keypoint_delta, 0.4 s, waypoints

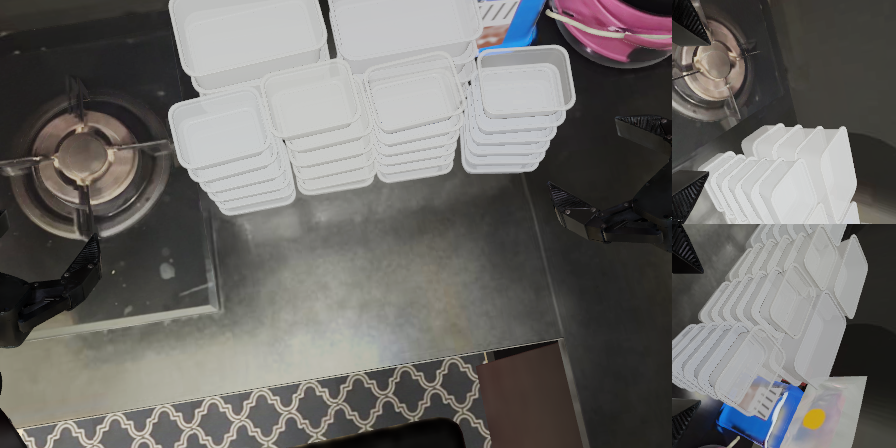R 265 757 276, -52 61 60, 74 -4 67, 103. L -315 789 204, 22 57 79, 97 -2 -26, 103. Camera 1023, 0 97 25, 100 0 0

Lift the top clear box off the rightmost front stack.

R505492604513523393421520456 L576527498541499434576498509
